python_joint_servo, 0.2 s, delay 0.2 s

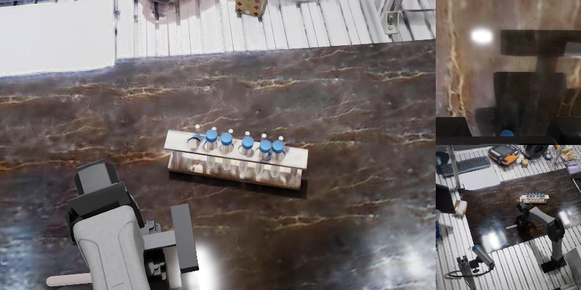R joints 17 120 92 -60 3 102, 385 153 22, 3 -4 -100, -100 -9 -3, 33. Camera 149 6 805, 50 -5 -86, -9 -100 0
arm.servo_j([0.294, 2.102, 1.604, -1.051, 0.049, 1.776])
arm.gripper.move(0.033)

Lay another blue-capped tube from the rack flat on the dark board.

arm.servo_j([0.275, 1.999, 1.611, -0.902, 0.247, 1.484])
